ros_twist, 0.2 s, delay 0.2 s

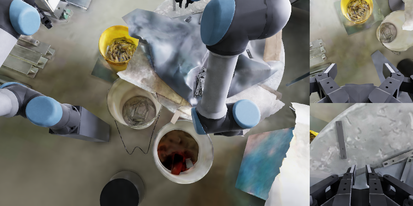R 616 -186 79, 2 -2 -100, -8 -100 2, 19. L 337 400 330, 5 0 -100, -66 -75 -3, 85. Camera -157 -30 1033, 24 -1 -97, 1 -100 1

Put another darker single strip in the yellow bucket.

right_twist: {linear: {x: -0.077, y: -0.094, z: -0.015}, angular: {x: -0.01, y: 0.08, z: -0.24}}
right_gripper: {position: 0.019}
left_twist: {linear: {x: 0.000, y: 0.000, z: 0.000}, angular: {x: 0.00, y: 0.00, z: 0.00}}
left_gripper: {position: 0.085}
